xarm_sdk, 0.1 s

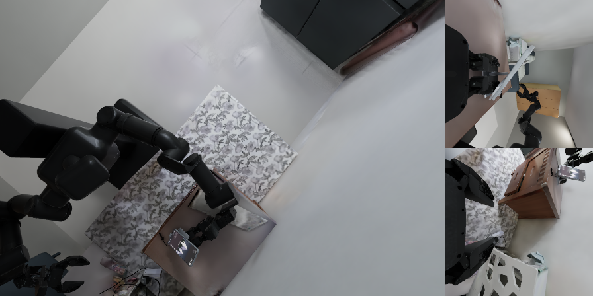R 268 -452 434, 75 29 -59, 36 -93 1, 82. L 546 -39 531, -30 -93 -21, -95 30 1, 11. Camera 463 351 1589, -3 5 -100, 81 59 0
right.set_servo_cartesian([267.5, -451.9, 433.6, 178.9, -53.9, 22.2])
right.set_gripper_position(850)
left.set_servo_cartesian([545.9, -39.2, 530.9, 177.3, -78.0, -104.8])
left.set_gripper_position(109)

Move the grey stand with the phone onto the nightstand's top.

left.set_servo_cartesian([548.5, -42.2, 533.9, 180.1, -78.3, -108.0])
left.set_gripper_position(0)
